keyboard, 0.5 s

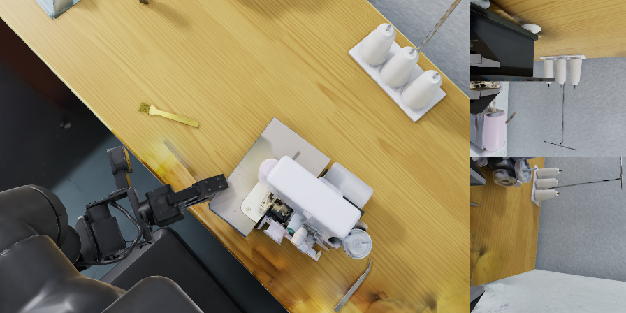R 228 884 -123, 60 28 75, 78 -2 -62, 107. L -28 952 161, 93 0 37, 0 -100 0, 27. Camera 1053, 0 98 22, 100 0 0

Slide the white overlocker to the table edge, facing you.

L> d3 r3 s1 x27
